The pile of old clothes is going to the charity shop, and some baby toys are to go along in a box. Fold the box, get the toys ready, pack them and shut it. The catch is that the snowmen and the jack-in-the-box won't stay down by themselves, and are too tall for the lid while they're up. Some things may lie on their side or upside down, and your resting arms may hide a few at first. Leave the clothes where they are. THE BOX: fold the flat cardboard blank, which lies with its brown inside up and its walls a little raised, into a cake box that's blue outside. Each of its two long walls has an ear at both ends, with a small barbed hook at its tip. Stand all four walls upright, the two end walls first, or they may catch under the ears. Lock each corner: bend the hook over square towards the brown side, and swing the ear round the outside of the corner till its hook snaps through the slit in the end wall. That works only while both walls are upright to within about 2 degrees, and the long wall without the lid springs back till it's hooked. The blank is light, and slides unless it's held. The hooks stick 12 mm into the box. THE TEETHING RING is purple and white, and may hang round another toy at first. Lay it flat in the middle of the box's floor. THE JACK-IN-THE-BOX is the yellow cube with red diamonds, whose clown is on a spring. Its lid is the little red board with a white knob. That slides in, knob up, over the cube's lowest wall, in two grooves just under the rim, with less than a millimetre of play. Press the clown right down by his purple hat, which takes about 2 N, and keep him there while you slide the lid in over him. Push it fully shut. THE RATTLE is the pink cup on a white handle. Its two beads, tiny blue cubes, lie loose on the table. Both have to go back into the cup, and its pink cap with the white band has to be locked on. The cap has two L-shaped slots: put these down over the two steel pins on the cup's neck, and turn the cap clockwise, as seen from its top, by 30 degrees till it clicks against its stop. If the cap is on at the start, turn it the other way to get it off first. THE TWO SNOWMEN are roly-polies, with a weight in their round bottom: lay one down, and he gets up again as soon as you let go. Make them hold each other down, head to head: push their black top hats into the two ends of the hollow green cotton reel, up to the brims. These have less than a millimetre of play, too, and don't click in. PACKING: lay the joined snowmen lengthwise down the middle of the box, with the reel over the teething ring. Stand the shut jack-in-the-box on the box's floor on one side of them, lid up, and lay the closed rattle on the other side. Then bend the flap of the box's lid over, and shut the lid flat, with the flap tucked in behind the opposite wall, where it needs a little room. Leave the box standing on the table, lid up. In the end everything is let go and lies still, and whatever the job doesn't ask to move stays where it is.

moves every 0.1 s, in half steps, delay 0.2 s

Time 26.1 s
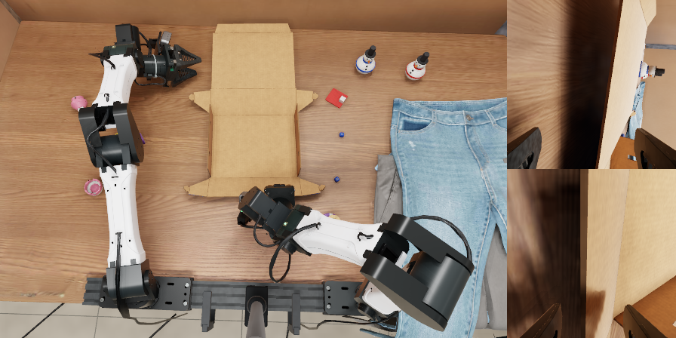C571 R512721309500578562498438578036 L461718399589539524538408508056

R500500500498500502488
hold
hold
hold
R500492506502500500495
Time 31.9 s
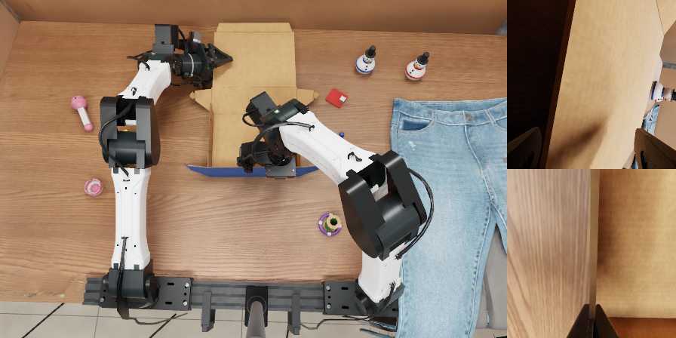C571 R512714322499600499500501600003 L481720401581550532547413517056

R498520494494496498499 L493500510502494506500
R498520494494496498499 L496480500514506507500
R498520494494496498499 L499460492527516508500
R498520494494496498499 L501446482537526510500
R498520494494496498499 L502444476541534511500
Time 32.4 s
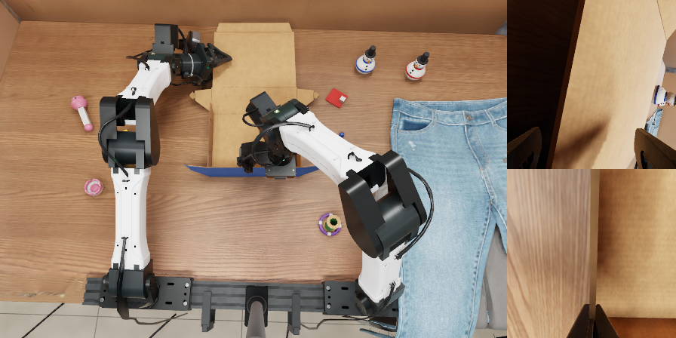C571 R512714322499600499500501600003 L480718401579551534549414514056

R498520494494498498499 L504444472545538509500
R498520494494498498499 L508436469549540507500
R498520494494498498499 L510430465550542503500
R498520494494498498499 L508424463552542501500
R498520494494500498499 L507424459552542499500
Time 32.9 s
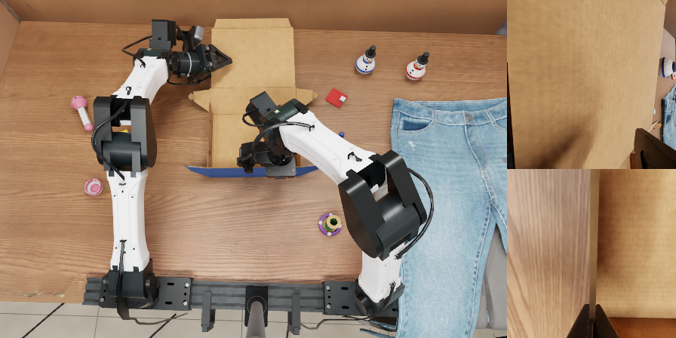C571 R512714322499600499499501600003 L481713396580553530558420486056

R498520494494500498499 L507426457554544498500
R498520494494498498499 L507430455556544498500
R498520494494498498499 L509432455556544498500
R498520494494498498499 L509434451556544496500
R498520494494498498499 L509434447558544494500
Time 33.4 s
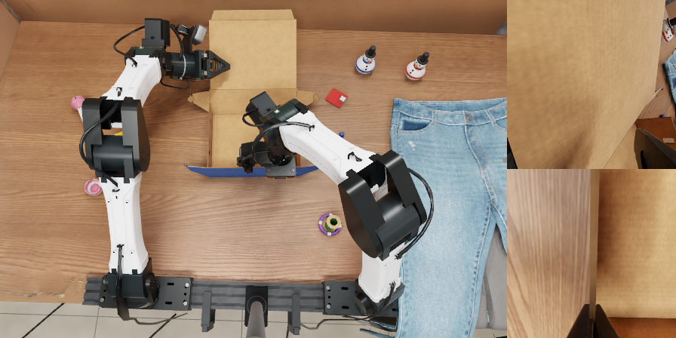C571 R512714322499600499500501600003 L480705388583550526556430455056

R498520494494498498499 L508436443558546492500
R498520494494498498499 L510438439557546490500
R498520494494498498499 L510442441555544490500
R498520494494498498499 L510446445549538489500
R498520494494498498499 L511452459541532487500
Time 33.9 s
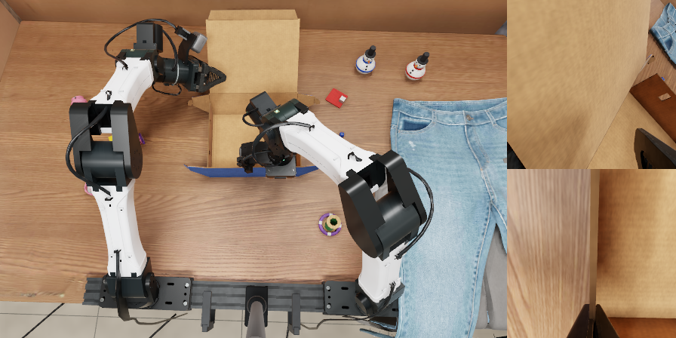C571 R512714322499600499500501600003 L478700378586547521546448428056

R498520494494498498499 L512456463535526488500
R498520494494498498499 L512458467529522486500
R498520494494498498499 L512458469527520486500
R498520494494500498499 L515460479521518487500
R498520494494500498499 L515460479521516485500
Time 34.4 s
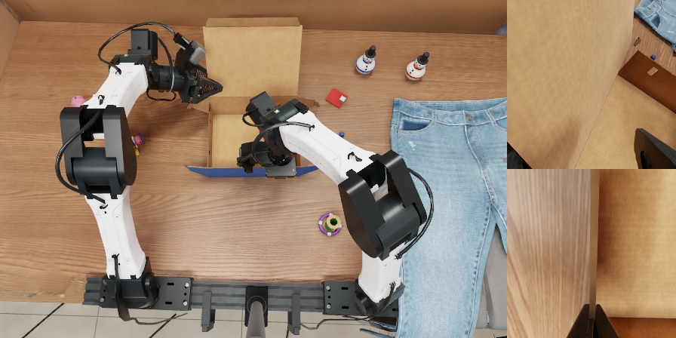C571 R512714322499600499499501600003 L477698372587546519538462416056

R498520494494500498499 L515460477521516485500
R498520494494500498499 L514460471519518485500
R498520494494500498499 L514460473519518485500
R498520494494500498499 L515460479517516485500
R498520494494500498499 L515460483513514485500
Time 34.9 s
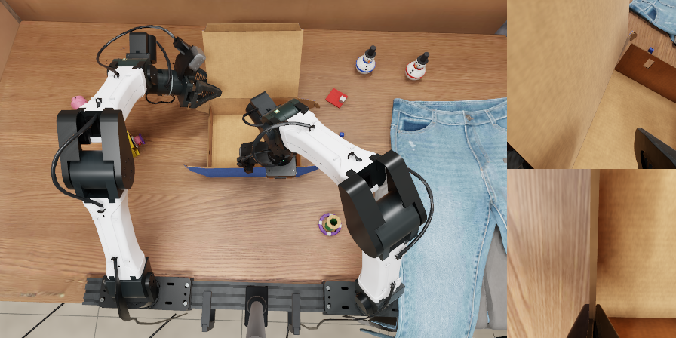C571 R512714322499600499499501600003 L477698370587546519535469412056

R498520494494500498499 L517462487511512483500
R498520494494500498499 L517462487509512483500
R498520494494500498499 L517462487509512483500
R498520494494498498499 L517462489509512483500
R498520494494500498499 L517462489507510484500
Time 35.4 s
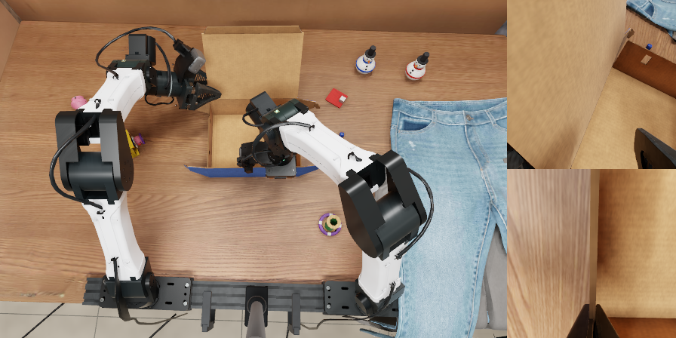C571 R512714322499600499499501600003 L477698369587546518534471411056

R498520494494498498499 L515466491505508486500
R498520494494498498499 L512478493503506490500
R498520494494498498499 L508492495500504494500
R498520494494498498499 L504504498
R498520494494498498499 L502508500
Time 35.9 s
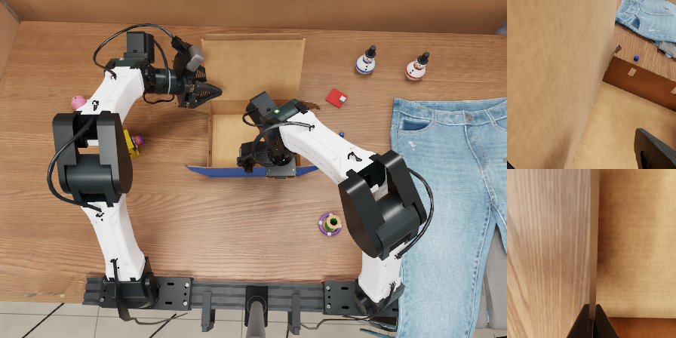C571 R512714322499600499500501600003 L478692368591538517528473408056

R498520494494498498499 L502508500
R498520494494498498499 L502506500
R498520494494498498499 L502506500
R498520494494498498499 L502506502
R498520494494498498499 L502506502
R498520494494498498499 L502506502
R498520494494498498499 L502506502
R498520494494498498499 L502506502
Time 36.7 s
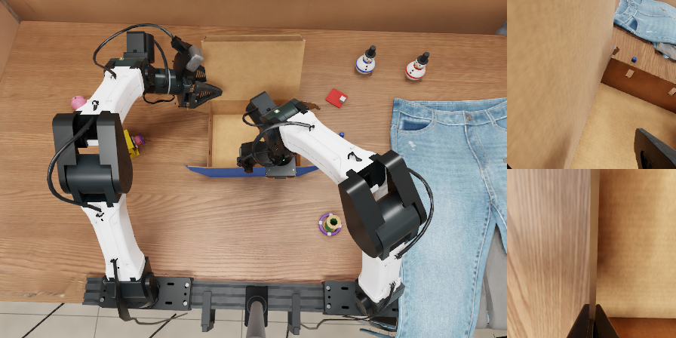C571 R512714322499600499500501600003 L478692367591538516528473408056

R498520494494498498499 L502504496
R498520494494498498499 L501502492
R498520494494498498499 L501500488
R498520494494498498499 L501500488
R498520494494498498499 L501500488
R498520494494498498499 L501500488
R498520494494498498499 L501500488
R498520494494498498499 L501500488
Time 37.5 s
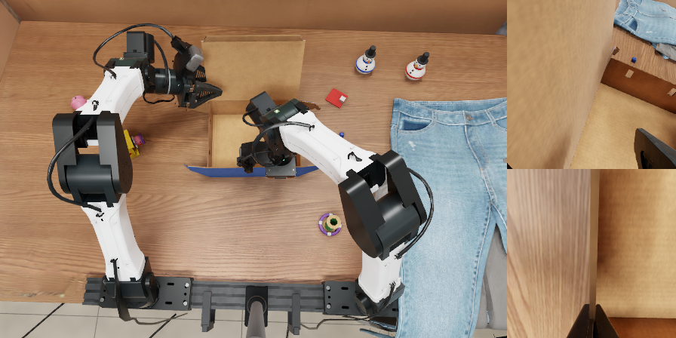C571 R512714322499600499500501600003 L478692367591538516528472408056

R498520494494498498499 L501500492
R498520494494498498499 L502502496
R498520494494498498499
R498520494494498498499
R498520494494498498499
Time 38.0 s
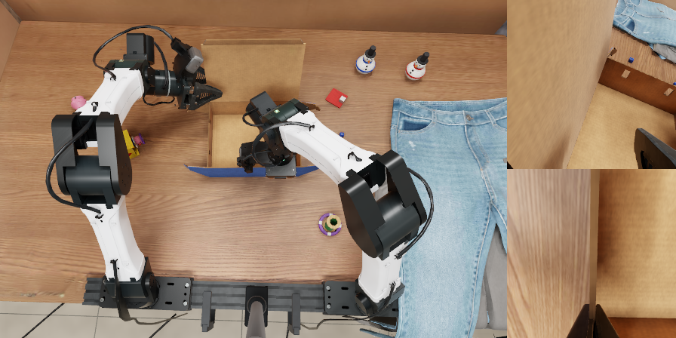C571 R512714322499600499500501600003 L479691366591538516528472408056

R498520494494498498499
R498520494494498498499
R498520494494498498499
R498520494494498498499 L501504508496498500500
R498520494494498498499 L501504516492496501500
R498520494494498498499 L502506524488494499500
R498520494494498498499 L500508534486494499500
R498520494494498498499 L499510540486494499500
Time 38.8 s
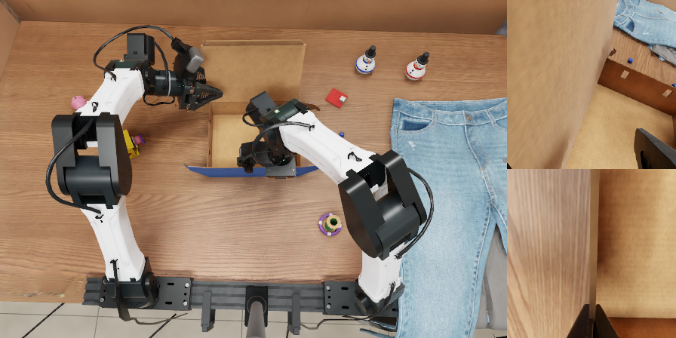C571 R512714322499600499500501600003 L479691366591538516528470409056

R498520494494498498499 L493520545486492499500
R498520494494498498499 L455532543488492501500
R498520494494498498499 L422540539490492503500
R498520494494498498499 L420542537498492504500
R498520494494498498499 L400544541504492506500
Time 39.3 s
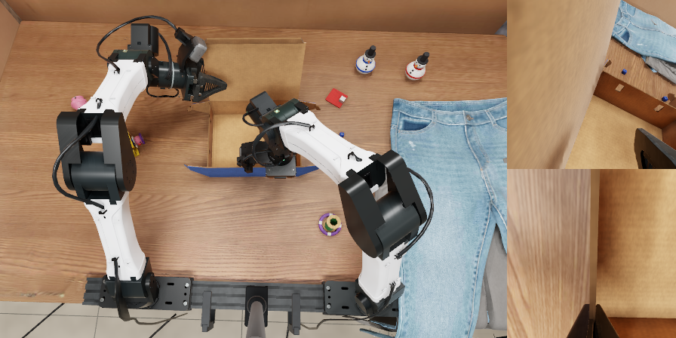C571 R512714322499600499500501600003 L481688368592536512527461412056

R498520494494498498499 L390540539507494508500
R498520494494498498499 L402538540512496507500
R498520494494498498499 L422532533511484515460
R498520494494498498499 L441524522503472522460
R498520494494500498499 L448522505484460525465
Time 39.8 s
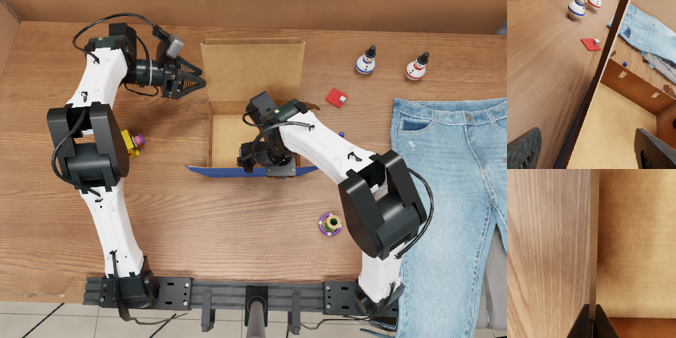C571 R512714322499600499499501600003 L467689372592536514529460413036

R498520494494498498499 L446504500474452530483
R498520494494498498499 L444506504472448532500
R498520494494498498499 L440520506470446532500
R498520494494500498499 L440538506468444532500
R498520494494500498499 L440548506468444532500
